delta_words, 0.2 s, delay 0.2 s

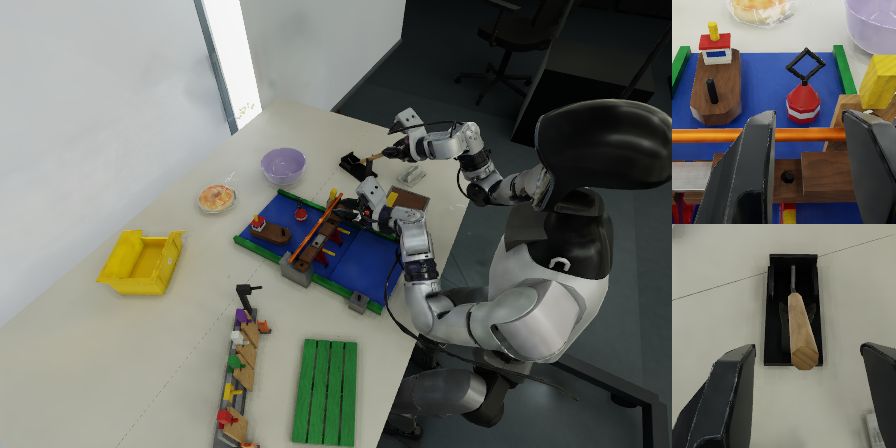R 143 549 714, -55 53 64, 75 -1 66, 42. L 10 573 530, -84 24 49, 51 2 86, 26. Camera 701, 0 77 64, 100 0 0

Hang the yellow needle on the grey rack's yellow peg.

R right 0 tipaway 0 close 1 L right 10 away 17 tipaway 1 cw 2 open 2
